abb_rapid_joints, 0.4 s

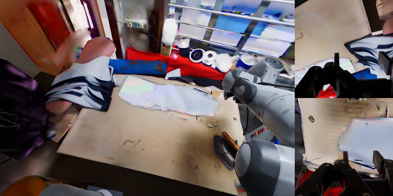R joints 3 11 -16 -113 8 135 -20, 630 -385 250, 21 1 -98, -5 100 0, 45. L joints -4 -58 52 -131 19 100 62, 233 575 410, 39 -20 -90, 47 88 1, 66. Camera 56 13 951, 57 10 -81, 17 -99 0
T_ROB_R: MoveAbsJ [2.6,10.6,-16.0,-113.3,7.9,134.6,-19.9], vmax, fine, tool0;
T_ROB_R: g_MoveTo 44.7;
T_ROB_L: MoveAbsJ [-4.0,-57.7,51.6,-131.4,19.5,100.4,62.3], vmax, fine, tool0;
T_ROB_L: g_MoveTo 65.7;

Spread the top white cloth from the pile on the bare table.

T_ROB_R: MoveAbsJ [-1.5,34.9,-14.2,-86.8,11.9,125.3,-22.1], vmax, fine, tool0;
T_ROB_R: g_MoveTo 35.2;
T_ROB_L: MoveAbsJ [-6.9,-56.2,55.1,-126.6,20.4,97.6,66.5], vmax, fine, tool0;
T_ROB_L: g_MoveTo 66.2;
